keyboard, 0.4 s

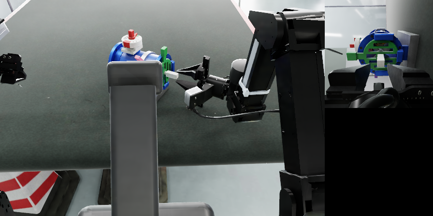R 44 407 604, -89 -1 46, -1 100 -1, 33. L -346 306 466, 14 76 63, -97 -1 23, 59. Camera 507, -1 66 75, 100 1 0

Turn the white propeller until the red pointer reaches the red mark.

R> a11 w6 k1
